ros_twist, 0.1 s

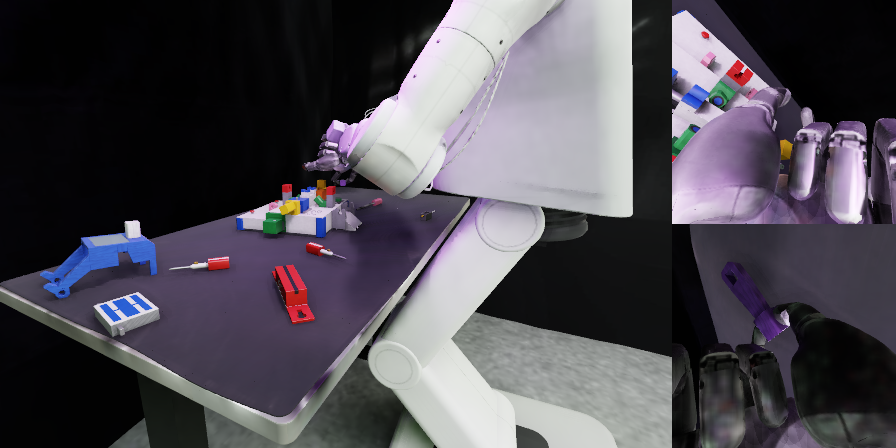R 603 -424 47, 36 -45 -82, -78 -62 0, 19, tips -37 -82 196, -34 -107 196, -18 -75 99, 1 -78 90, 19 -87 80. L 505 -30 152, 97 24 -11, 24 -97 5, 24, tips -43 80 196, -41 111 196, -17 75 101, 3 76 93, 21 82 84. Camera -30 775 243, 47 -85 -26, -88 -48 0

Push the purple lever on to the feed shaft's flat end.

right_twist: {linear: {x: 0.000, y: 0.000, z: 0.000}, angular: {x: 0.00, y: 0.00, z: 0.00}}
right_gripper: {position: 0.008}
right_thumb: {thumb_x: 0.000, thumb_y: 0.000, thumb_z: 0.000}
right_index: {index_x: 0.000, index_y: 0.000, index_z: 0.000}
right_middle: {middle_x: 0.000, middle_y: 0.000, middle_z: 0.000}
right_ring: {ring_x: 0.000, ring_y: 0.000, ring_z: 0.000}
right_little: {little_x: 0.000, little_y: 0.000, little_z: 0.000}
left_twist: {linear: {x: 0.042, y: 0.133, z: 0.089}, angular: {x: 0.37, y: -0.79, z: 0.15}}
left_gripper: {position: 0.026}
left_thumb: {thumb_x: 0.000, thumb_y: 0.000, thumb_z: 0.000}
left_index: {index_x: 0.000, index_y: 0.000, index_z: 0.000}
left_middle: {middle_x: 0.000, middle_y: 0.000, middle_z: 0.000}
left_ring: {ring_x: 0.000, ring_y: 0.000, ring_z: 0.000}
left_little: {little_x: 0.000, little_y: 0.000, little_z: 0.000}
